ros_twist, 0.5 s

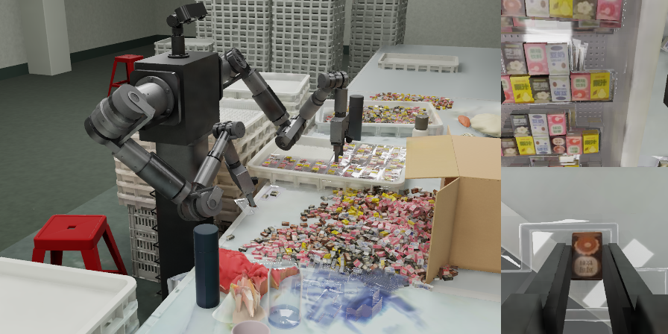R 212 111 30, 29 24 -93, 61 -79 -1, 15. L 462 417 137, 2 -3 -100, 1 -100 3, 80. Camera 862 -1677 857, -32 88 -34, 94 34 0

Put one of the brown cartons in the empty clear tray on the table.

right_twist: {linear: {x: 0.002, y: 0.000, z: 0.007}, angular: {x: 0.00, y: 0.00, z: 0.00}}
right_gripper: {position: 0.030}
left_twist: {linear: {x: 0.000, y: 0.000, z: 0.000}, angular: {x: 0.00, y: 0.00, z: 0.00}}
left_gripper: {position: 0.080}
